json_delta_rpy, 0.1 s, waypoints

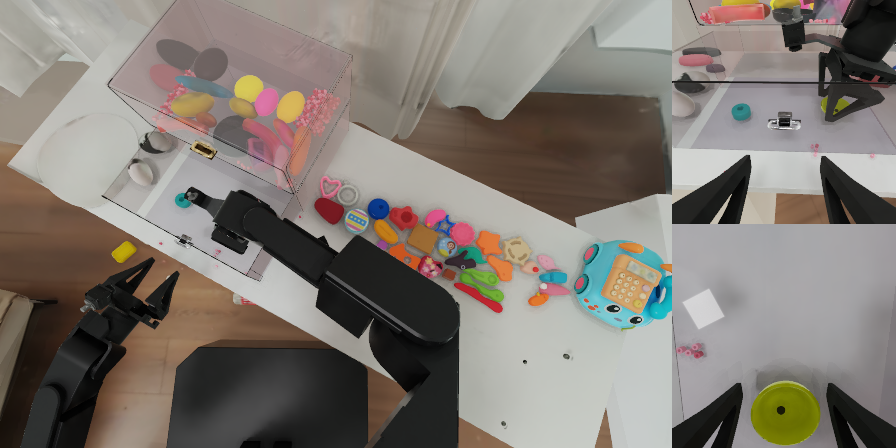R 495 9 30, 13 23 -96, 90 -43 2, 64. L 391 138 85, 86 -41 -31, -44 -90 0, 53. Camera 339 -188 686, 24 0 -97, 2 -100 1

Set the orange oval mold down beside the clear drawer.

{"right": {"position": {"x": 4.9, "y": -1.5, "z": 26.1}, "rotation": {"roll": 0.2, "pitch": -0.1, "yaw": 0.0}, "grip": 0.65}, "left": {"position": {"x": 0.1, "y": -0.3, "z": -0.5}, "rotation": {"roll": 0.3, "pitch": -0.2, "yaw": 0.7}, "grip": 0.55}}
